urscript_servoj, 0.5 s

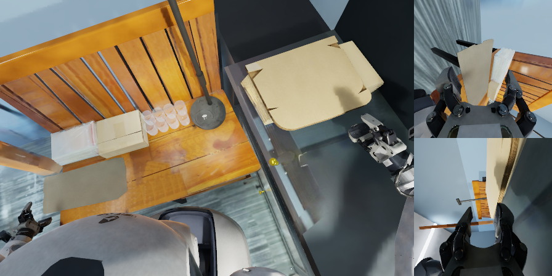R joints -128 -31 133 -80 59 -1 58, 409 -530 398, 87 48 -9, -8 -4 -100, 48. L joints 137 -52 -96 -60 -59 -24 -16, 134 647 63, 76 31 -57, 53 22 82, 102. Camera 139 -200 989, 34 13 -93, 6 -99 -12
servoj([-2.2277, -0.5383, 2.3136, -1.4047, 1.0334, -0.0171, 1.0122]) # right
rq_move(159) # right
servoj([2.3828, -0.9039, -1.6678, -1.0531, -1.0312, -0.4159, -0.2821]) # left
rq_move(49) # left

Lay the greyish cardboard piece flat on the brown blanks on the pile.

servoj([-2.2466, -0.5843, 2.3662, -1.4788, 1.0371, 0.0082, 0.9774]) # right
rq_move(158) # right
rq_move(51) # left
